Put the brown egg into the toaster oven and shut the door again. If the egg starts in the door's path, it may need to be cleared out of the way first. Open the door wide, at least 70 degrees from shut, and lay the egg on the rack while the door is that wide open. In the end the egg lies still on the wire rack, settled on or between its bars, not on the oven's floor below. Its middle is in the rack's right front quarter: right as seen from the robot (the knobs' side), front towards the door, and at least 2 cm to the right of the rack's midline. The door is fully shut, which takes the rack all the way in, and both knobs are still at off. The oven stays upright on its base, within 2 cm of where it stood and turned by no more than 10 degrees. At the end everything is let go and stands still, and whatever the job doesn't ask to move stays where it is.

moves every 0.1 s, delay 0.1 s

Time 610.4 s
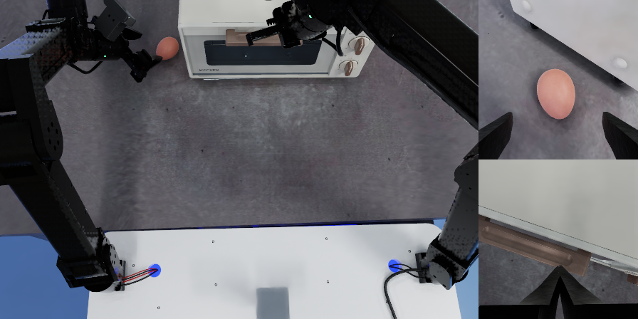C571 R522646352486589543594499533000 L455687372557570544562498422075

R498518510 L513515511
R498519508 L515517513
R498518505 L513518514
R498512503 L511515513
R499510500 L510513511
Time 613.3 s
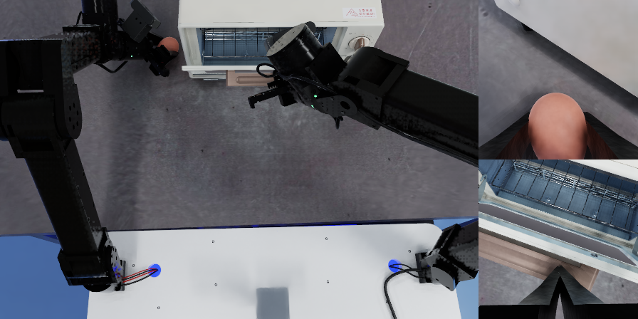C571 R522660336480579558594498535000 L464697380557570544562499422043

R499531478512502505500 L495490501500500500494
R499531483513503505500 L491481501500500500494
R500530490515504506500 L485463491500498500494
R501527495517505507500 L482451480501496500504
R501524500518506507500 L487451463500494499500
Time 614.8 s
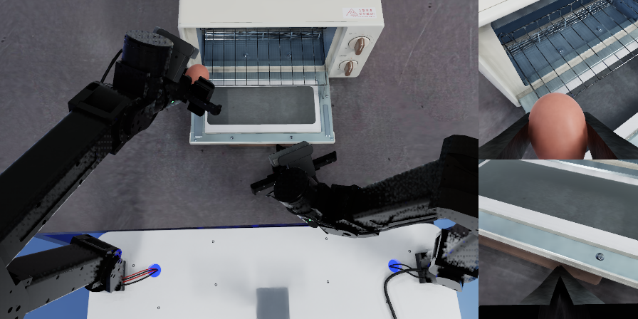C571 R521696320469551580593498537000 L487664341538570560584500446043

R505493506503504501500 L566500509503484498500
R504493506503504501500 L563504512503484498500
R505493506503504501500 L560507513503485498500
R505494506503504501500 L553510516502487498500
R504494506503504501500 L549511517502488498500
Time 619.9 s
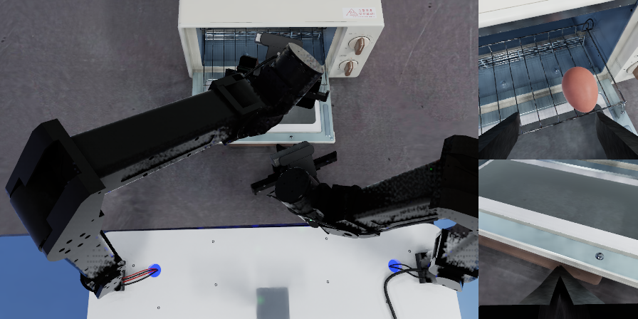C571 R521695320469550581593499537000 L519664345523567571595499470063

R505495506503504500500 L453471494504515499500
R505495506503504500500 L452470494504516499500
R504495506503504500500 L451471492504517499500
R504495506503504500500 L451473491503517500500
R504495506503504500500 L453474490503517500500
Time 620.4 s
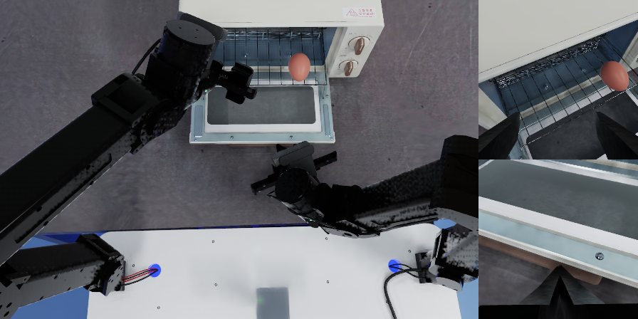C571 R521695320469550581593499537000 L494649342540562568587498451063

R504495506503504500500 L465481491502514500500
R504495506503504500500 L478485492502512500500
R504494506503504500500 L491491494502508500500
R504494506503504500500 L498495496502504500500
R504495506503504500500 L502497497
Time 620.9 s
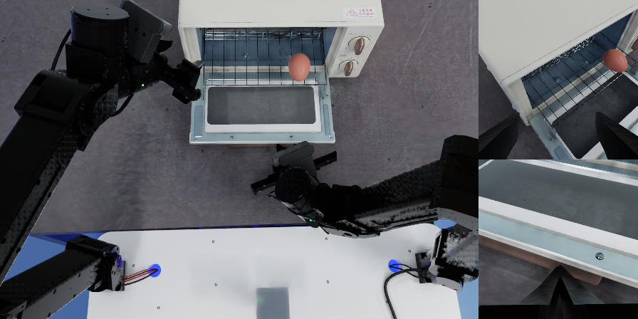C571 R521695320469550581593499537000 L481643340550560562579499438063

R504495506503504500500 L501498498
R504495506503504500500 L501498498
R504494506503504500500 L501498499
R504494506503504500500 L501498499
R504495506503504500500
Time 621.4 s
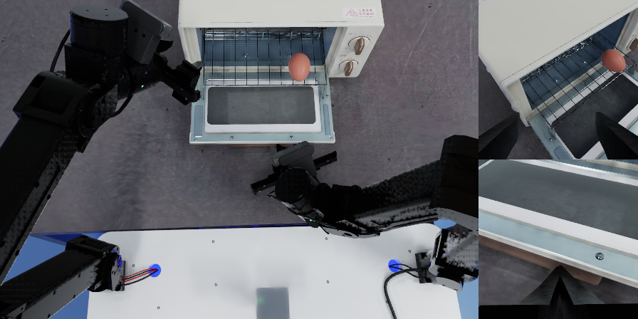C571 R521695320469550581593499537000 L481642339550560563578499438063

R504495506503504500500
R504495506503504500500
R504495506503504500500
R504492504502504500500
R504490502502504500500
R504482503499504499500
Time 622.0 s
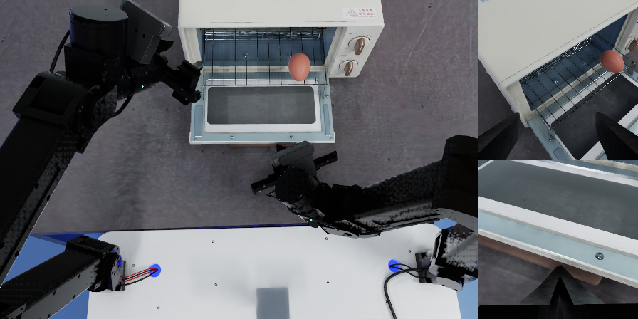C571 R521695320469550581593499536000 L481642339551559563578500437063

R504476503496504498500
R504469506493503496500
R504466508491502496500
R504464512490502496500
R504463515489502496500
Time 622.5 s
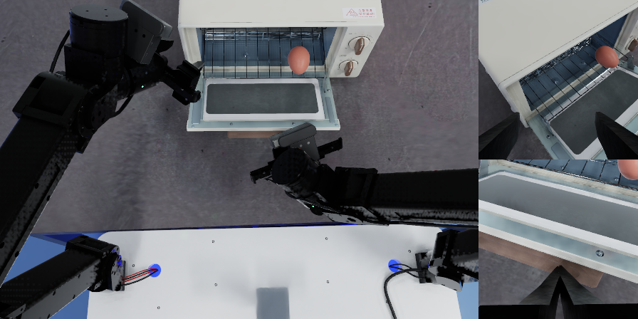C571 R521681321473559576594499535000 L481642339551559563578500437063

R504466519488502495500
R504470520487501495500
R504477521486499495500
R504484519484497494500
R503489519483496493500
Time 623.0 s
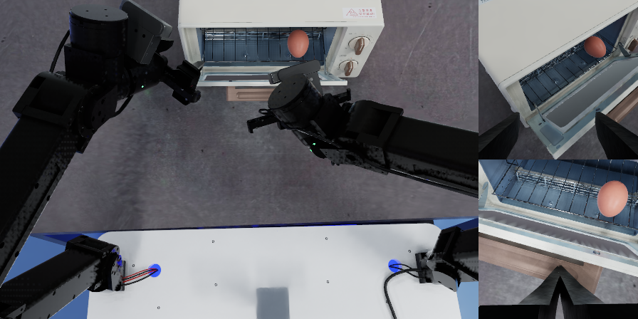C571 R521662334478569569596500530000 L481642339551559563578500437063

R502491519482496493500
R501494520482495494500
R500497520482495495500
R497501516482494496500
R495503512483494497500
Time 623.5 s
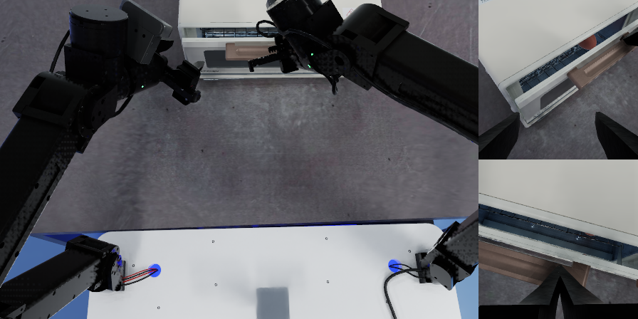C571 R523653351486581557596497528000 L481642339551559563578500437063

R494506503485494498500
R493509497487494499500
R492505491491495500500
R492501490493496501500
R492492486494496502500
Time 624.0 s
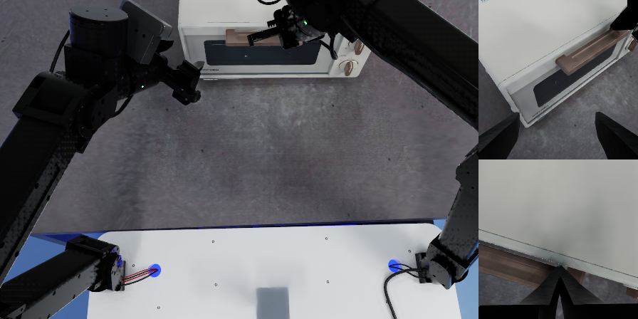C571 R524651357489587548595496530000 L481642339551559563578500437063

R491484483495496502500
R491483473495496502500
R492487465494496501500
R492493467494497501500
R492497474494497501500
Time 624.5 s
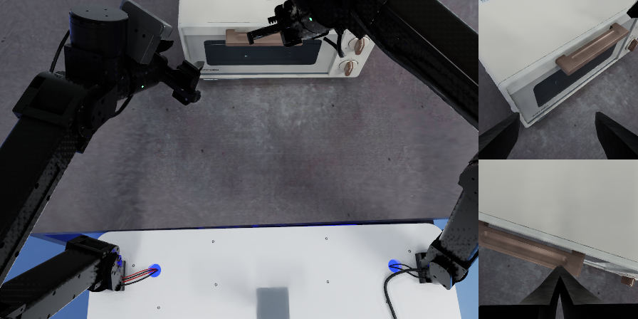C571 R523643351488587548595497531000 L481642339551559563578500437063

R494502482494498501500
R494504486494497501500
R494504488495497501500
R493504488495497501500
R493505488494497501500
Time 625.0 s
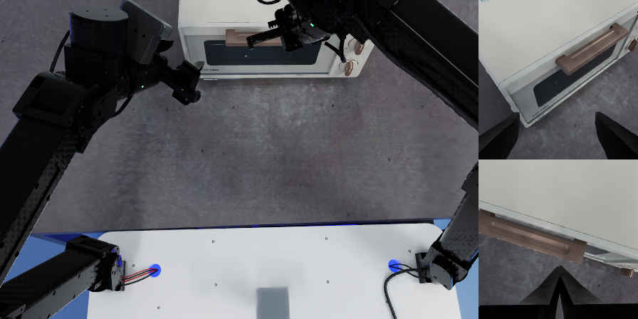C571 R523641349488587548595496530000 L481642339551559563578500437063

R493505488494497502500
R494505491495497502500
R496504494497498501500
R498504496
R499503498
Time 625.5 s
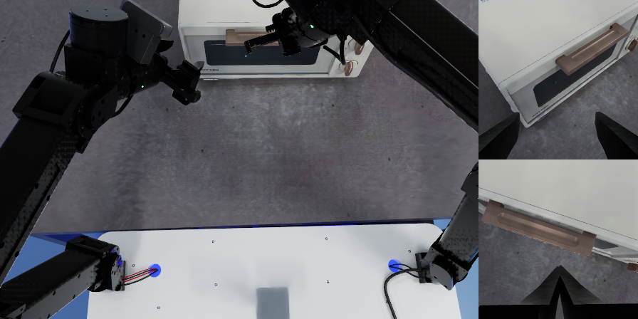C571 R522642346486589544595499533000 L481642339551559563578500437063

hold
hold
hold
hold
hold
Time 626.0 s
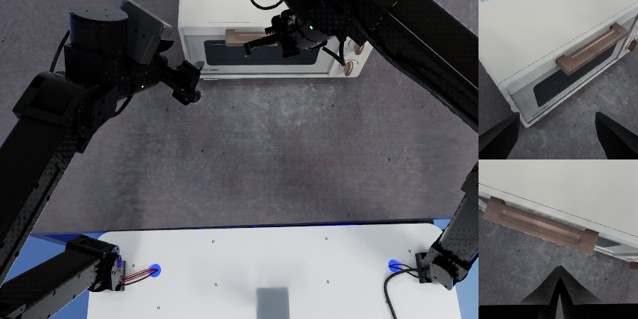C571 R521642346486589543594499533000 L481642339551559563578500437063

hold
hold
hold
hold
hold
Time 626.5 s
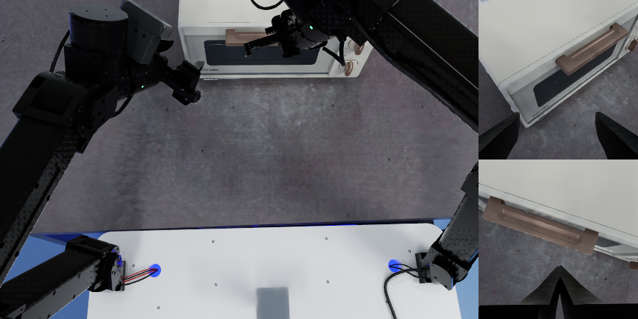C571 R521642346486589543594499533000 L481642339551559563578500437063

hold
hold
hold
hold
hold
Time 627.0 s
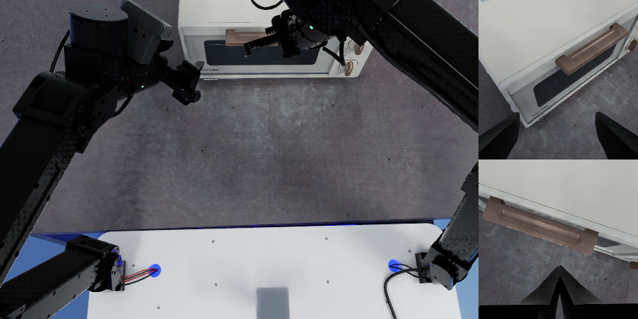C571 R521642346486589543594499533000 L481642339551559563578500437063

done
